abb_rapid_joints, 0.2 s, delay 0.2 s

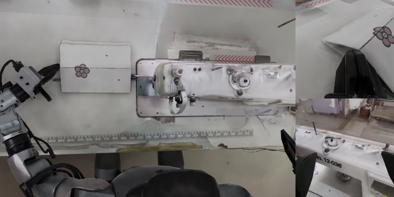R joints 26 -64 -110 -24 79 80 54, 170 -272 308, 87 40 -28, 41 -91 -3, 82. L joints -14 52 15 29 -31 -3 -72, 289 267 35, 65 -68 -33, -72 -69 1, 0. Camera 207 118 752, 1 -15 -99, 5 -99 15
T_ROB_R: MoveAbsJ [25.8,-64.0,-110.4,-24.0,78.9,80.4,54.0], vmax, fine, tool0;
T_ROB_R: g_MoveTo 81.8;
T_ROB_L: MoveAbsJ [-13.9,52.0,14.7,28.9,-31.0,-3.0,-72.1], vmax, fine, tool0;
T_ROB_L: g_MoveTo 0.0;

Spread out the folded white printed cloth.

T_ROB_L: MoveAbsJ [-13.6,52.2,15.2,28.6,-31.4,-2.9,-72.3], vmax, fine, tool0;
